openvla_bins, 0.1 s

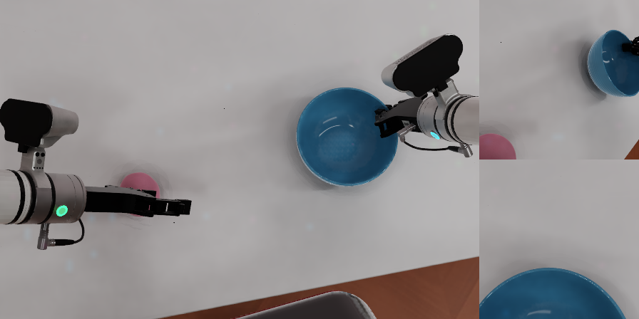R 215 -68 1057, -28 -10 95, 84 -50 19, 5. L -99 55 922, 66 7 75, 73 15 -66, 61. Camera 1068, 0 -23 -97

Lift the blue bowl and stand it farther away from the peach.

128 129 129 126 129 130 139 128 128 128 128 128 128 255
